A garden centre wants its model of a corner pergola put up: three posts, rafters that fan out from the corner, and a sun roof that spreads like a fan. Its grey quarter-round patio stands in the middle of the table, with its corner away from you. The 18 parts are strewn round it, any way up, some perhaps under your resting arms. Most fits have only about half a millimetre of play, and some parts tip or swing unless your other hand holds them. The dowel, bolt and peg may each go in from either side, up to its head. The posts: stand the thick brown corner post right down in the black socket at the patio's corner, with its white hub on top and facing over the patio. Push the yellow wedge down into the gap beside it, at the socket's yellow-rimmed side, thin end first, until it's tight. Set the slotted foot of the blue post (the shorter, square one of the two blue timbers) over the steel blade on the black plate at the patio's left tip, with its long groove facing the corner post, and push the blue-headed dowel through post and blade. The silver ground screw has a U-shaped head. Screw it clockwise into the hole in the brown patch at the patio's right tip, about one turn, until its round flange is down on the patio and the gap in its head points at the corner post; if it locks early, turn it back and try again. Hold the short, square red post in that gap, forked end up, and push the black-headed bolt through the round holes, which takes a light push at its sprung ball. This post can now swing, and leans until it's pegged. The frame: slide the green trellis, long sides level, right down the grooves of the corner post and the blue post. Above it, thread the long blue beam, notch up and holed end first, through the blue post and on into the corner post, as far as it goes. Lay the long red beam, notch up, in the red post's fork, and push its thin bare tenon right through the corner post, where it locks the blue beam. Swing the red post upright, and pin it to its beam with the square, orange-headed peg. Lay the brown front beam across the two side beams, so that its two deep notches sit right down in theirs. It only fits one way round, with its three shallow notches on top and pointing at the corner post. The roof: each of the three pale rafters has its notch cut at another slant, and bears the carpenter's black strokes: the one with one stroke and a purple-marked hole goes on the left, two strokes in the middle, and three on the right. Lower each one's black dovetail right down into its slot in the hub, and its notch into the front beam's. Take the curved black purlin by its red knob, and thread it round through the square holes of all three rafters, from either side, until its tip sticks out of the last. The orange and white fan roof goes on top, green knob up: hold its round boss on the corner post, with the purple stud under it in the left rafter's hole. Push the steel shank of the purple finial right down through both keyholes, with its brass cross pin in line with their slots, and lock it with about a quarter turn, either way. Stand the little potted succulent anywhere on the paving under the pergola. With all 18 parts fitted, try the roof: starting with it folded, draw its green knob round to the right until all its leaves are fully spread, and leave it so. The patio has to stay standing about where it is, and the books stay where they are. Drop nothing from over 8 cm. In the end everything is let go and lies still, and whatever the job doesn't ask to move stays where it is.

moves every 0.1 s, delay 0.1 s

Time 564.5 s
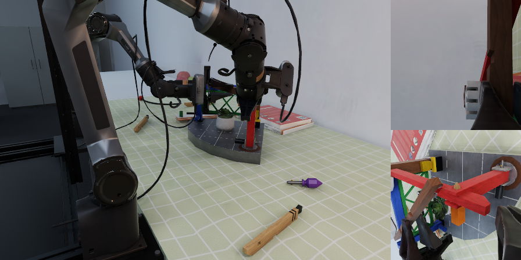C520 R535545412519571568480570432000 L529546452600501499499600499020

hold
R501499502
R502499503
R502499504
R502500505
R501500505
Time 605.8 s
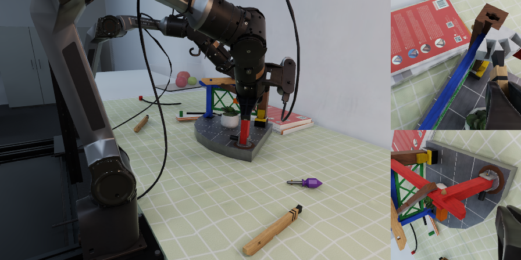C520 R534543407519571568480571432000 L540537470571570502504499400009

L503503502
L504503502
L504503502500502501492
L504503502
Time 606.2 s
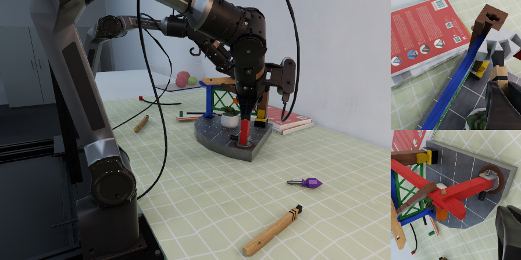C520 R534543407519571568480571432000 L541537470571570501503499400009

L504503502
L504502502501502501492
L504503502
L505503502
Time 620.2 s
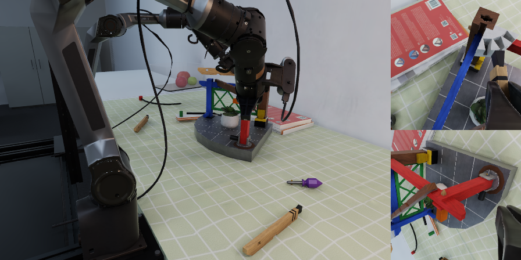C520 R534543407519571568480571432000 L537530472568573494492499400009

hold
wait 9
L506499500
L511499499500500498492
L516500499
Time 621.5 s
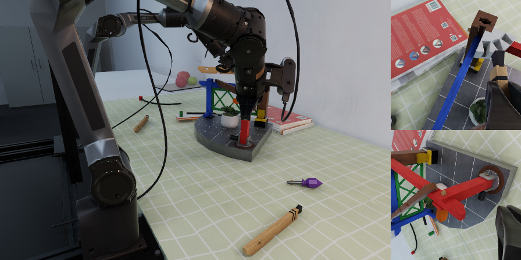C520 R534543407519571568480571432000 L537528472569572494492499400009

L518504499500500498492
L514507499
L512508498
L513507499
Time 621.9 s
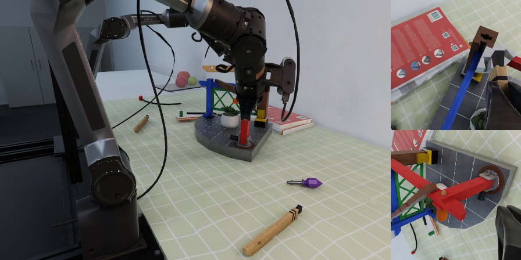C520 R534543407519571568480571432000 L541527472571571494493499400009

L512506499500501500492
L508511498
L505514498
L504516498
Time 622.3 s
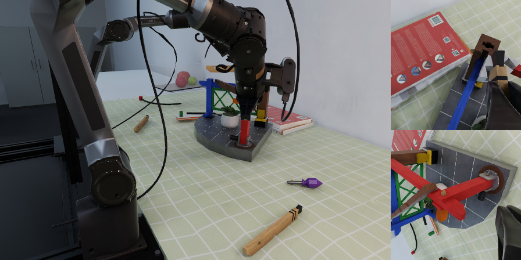C520 R534543407519571568480571432000 L544527473571570495493499400009

L504517498
L504515498
L504512498
L504509498
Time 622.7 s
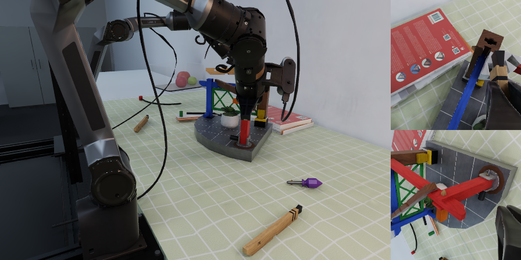C520 R534543407519571568480571432000 L544529473571570495493499400009

L503509498
L503509498
L503509497
L503508497
L504508498
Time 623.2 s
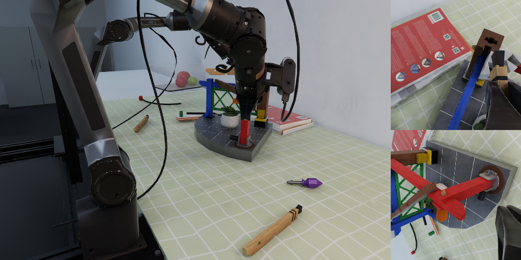C520 R534543407519571568480571432000 L544530473571571495493499400009

L504508498
L503508498
L504508497
L504508497
L503508498
L503508498
L504508498
L504508497
L504507498
L503507498
L504508498
L504508497
L503508497
L503507498
L504507498
L504507497
L503507497
L503507497
L504507498
L504508498
L503507497
L503507497
L504509497
L504510496
L503512496
L503513496
L503511495
L503508495
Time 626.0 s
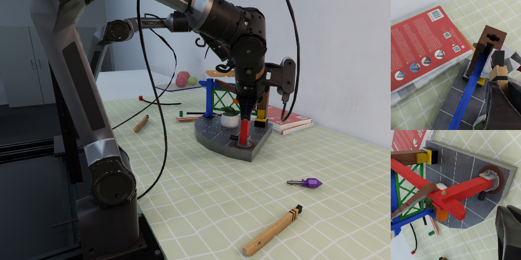C520 R534543407519571568480571432000 L544531473570571495494499400009

L503506495
L503506496
L503506496
L503506496
L503506496
L503506496
L503506497
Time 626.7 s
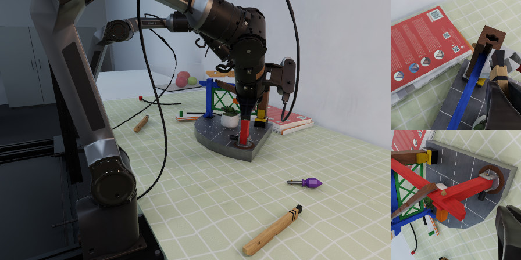C520 R534543407519571568480571432000 L544532472571570495493499400009

L502506498
L501505498
L501504499
L501503499
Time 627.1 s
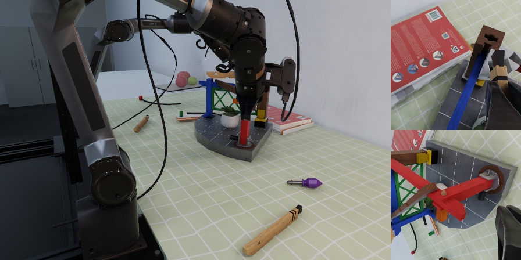C520 R534543407519571568480571432000 L544532472571570495493500400009

L501503499
L501503499
L501503499
L501503499
L501503499
L501502499
L501502499
L500502499
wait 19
L500502500
L500504500
L501504500
L500506500
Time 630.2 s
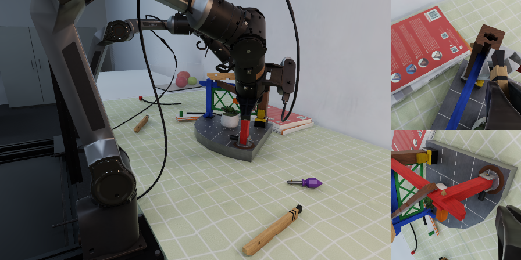C520 R534543407519571568480571432000 L545533472571570494493499400009

L499507500
L499509500
L498510500
L497512500
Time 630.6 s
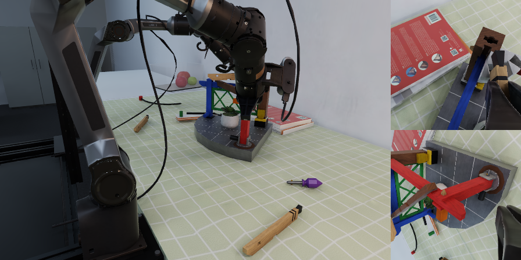C520 R534543407519571568480571432000 L545533472572569494493499400009

L497512500
L497511500501500503492
L496511500501500504492
L496511500500500504492
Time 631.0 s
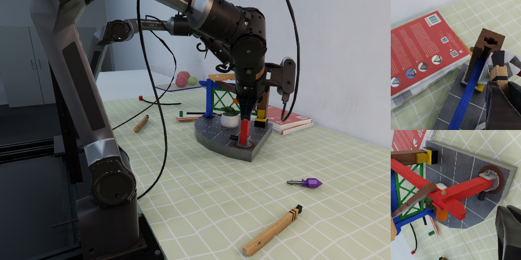C520 R534543407519571568480571432000 L546533472573568494493499400009

L496511500501500504492
L496511500501500504492
L496511500501500504492
L496511500500500504492
L496511500500500504492
L496511500501500504492
L496511500501500504492
L496511500501500504492
L496511500500500504492
L496509500500500504492
L496506500501500504492
L496504500501500504492
L495502500501500504492
L496500500500500504492
L497497500500500503492
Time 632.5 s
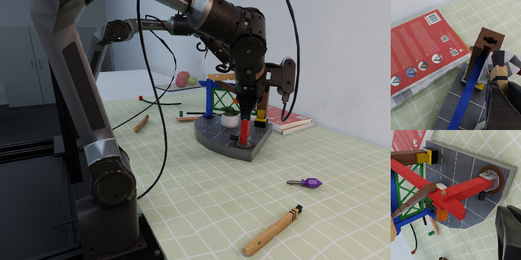C520 R534543407519571568480571432000 L545533471572569494492500400009

L498498501
L498498501
L499499502
L499499502
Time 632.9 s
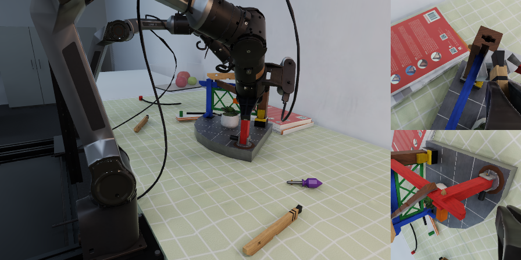C520 R534543407519571568480571432000 L545533471571570494492500400009

L499499502
L499499502
L499499502
hold
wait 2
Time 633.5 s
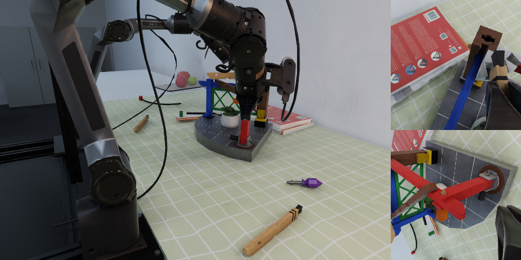C520 R534543407519571568480571432000 L545533471571570494492499400009

L499501502
L499503503500499501492
L499503502
L499503502
L499503501
L500503501
L500503502
L499503502
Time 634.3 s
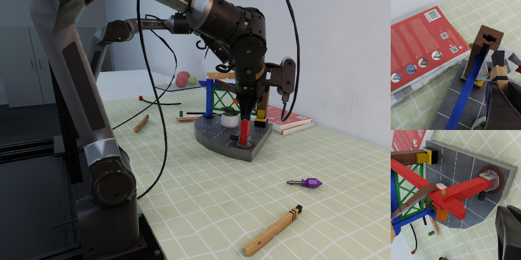C520 R534543407519571568480571432000 L545533471571570494492499400009

L499501501
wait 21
L499502501
L499503502
L499503501
L500503501
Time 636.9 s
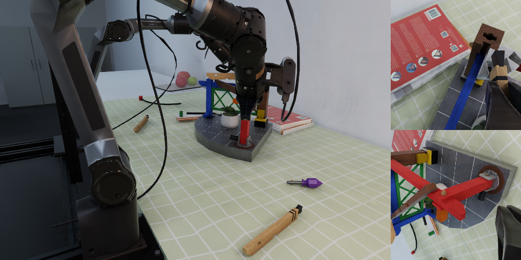C520 R534543407519571568480571432000 L544533472570571494493499400009

L501503501
L501503501
L501503500
L501503501
L501502501
L501502501
L501503501
L501503501
L501502501
L501503500
L501503501
L501503501
L501502500
L501503500
L501503501
L501503501
L501502500
L501503500
L501503501
L501503500
L501502500
L501502501
L501503500
L501503500
L501503501
L501502501
L501503500
L501503500
L501502501
L501502500
L501503500
L501503501
L501502500
L501502500
L501503500
L501503500
L501502500
L501502501
L501502500
L501502500
L501503500
L501503500
L501502500
L501503501
L501503501
L500504501500499500492
L500505501
L500506501
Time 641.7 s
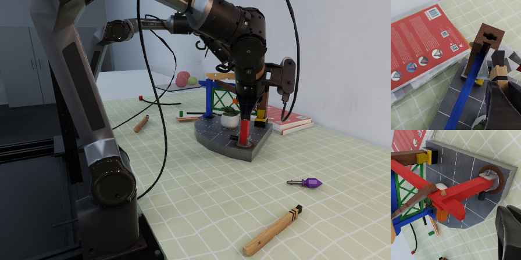C520 R534543407519571568480571432000 L544533472571571495493499400009

L500507501
L501508501
L501509501
L501510500
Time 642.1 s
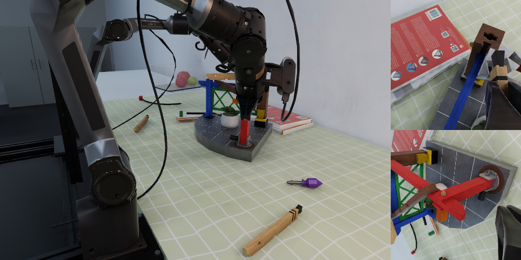C520 R534543407519571568480571432000 L544533472571570495494499400009

L501512500
L501511500
L501511501
L501511501
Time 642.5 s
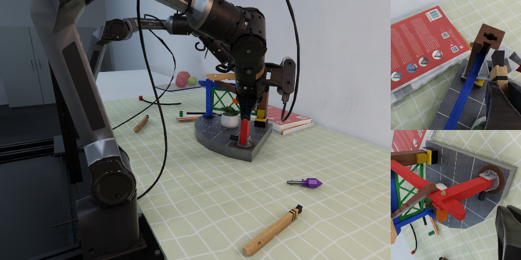C520 R534543407519571568480571432000 L544533472572569495494499400009

L501511501
L501511500
L501511500
L501511500
L501511500
L501511501
L500511501
L500510500
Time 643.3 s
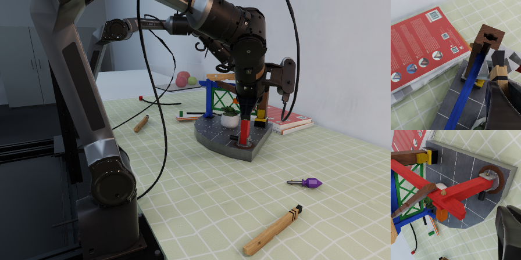C520 R534543407519571568480571432000 L544533472572569495494499400009

L500510500500500503492
L499510501500500503492
L499510501500500503492
L499510500500500503492
L499510501500500503492
L499507501500500503492
L498505501500500503492
L498502501500500503492
L498500501500500503492
L498498501
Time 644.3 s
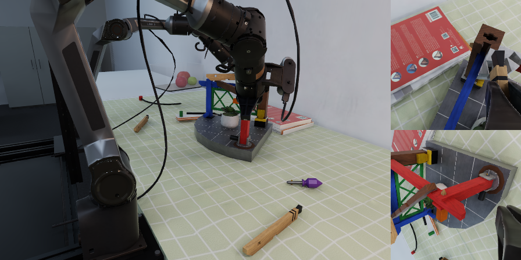C520 R534543407519571568480571432000 L544533472572569495494499400009

L499496501
L499493501
L501486502
L502487502
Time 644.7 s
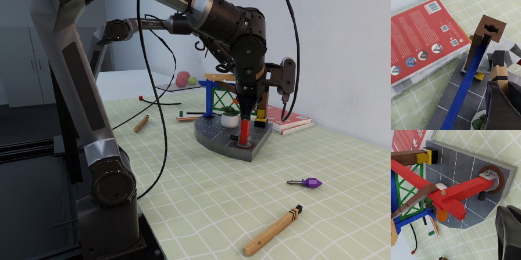C520 R534543407519571568480571432000 L543535471568573495493499400009

L503487502500500497492
L504488502500499496492
L504488502500499496492
L504488502500499496492
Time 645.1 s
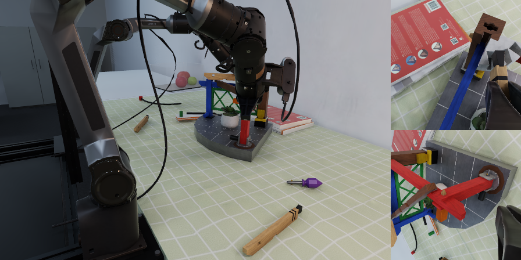C520 R534543407519571568480571432000 L542534472568573495493499400009

L504488501500500496492
L504488501500500496492
L504488501500500496492
L504488502500500496492
L504488502500500496492
L504488502500500496492
L504488501500500496492
L504488501500500496492
L504489501500500497492
L504489501500500497492
L503489501500500497492
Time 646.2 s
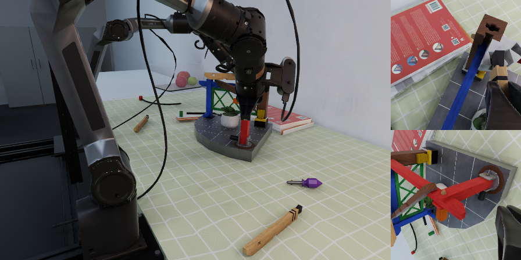C520 R534543407519571568480571432000 L542534472568573495494499400009

L502492501
L502492501
L502492501
L502492500
L502492500
L502492500
L502492500
L502492500
L502494500
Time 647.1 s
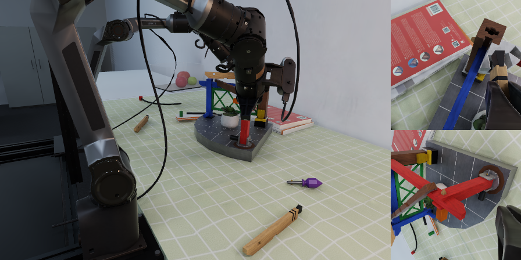C520 R534543407519571568480571432000 L543533472569572495494499400009

L501496500
L501498500
L501498501
L501498500
hold
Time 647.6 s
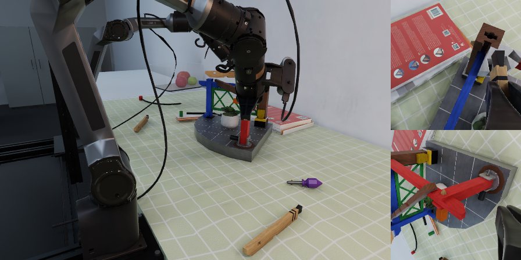C520 R534543407519571568480571432000 L543532472570571495494500400009

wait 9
L500501500
L500503500
L500504500
L500505500
L500506499
L501506499
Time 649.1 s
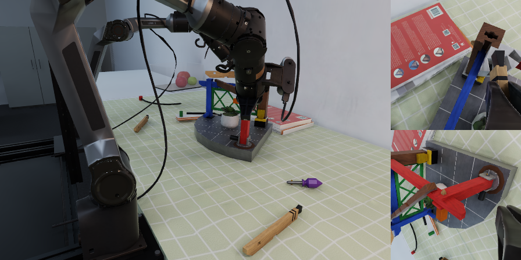C520 R534543407519571568480571432000 L543532472570572495494500400009

L502506499
L502505499
L501504499
L501503499
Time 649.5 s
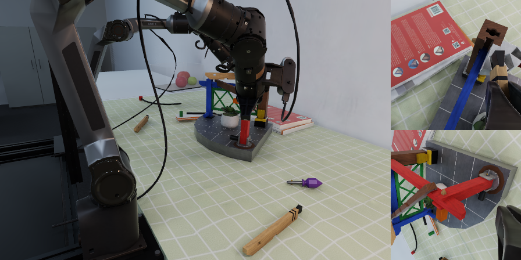C520 R534543407519571568480571432000 L543534472569572496494499400009

L501503499
L501502499
L501501499
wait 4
L501501499
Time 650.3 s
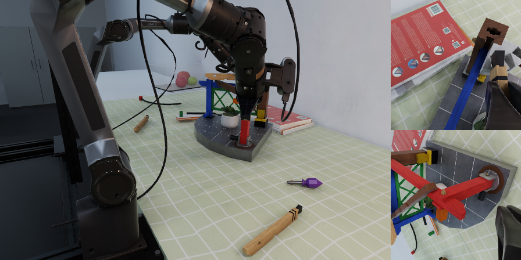C520 R534543407519571568480571432000 L543534472569572495494499400009

hold
hold
hold
hold
